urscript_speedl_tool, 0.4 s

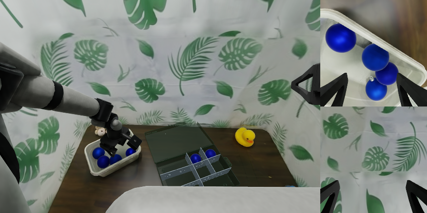R 320 192 254, 2 61 79, -100 0 3, 89. L -180 597 345, -8 99 -14, -40 -16 -90, 63. Base. Camera 708, 0 71 71, 100 0 0

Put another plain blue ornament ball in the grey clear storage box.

speedl(in_tool([0.000, 0.000, 0.000, 0.00, 0.00, 0.00]), a=5) # right
rq_move(2) # right
speedl(in_tool([-0.074, 0.033, 0.013, -0.05, 0.00, -0.20]), a=5) # left
rq_move(72) # left
set_base([0.000, 0.000, 0.000])
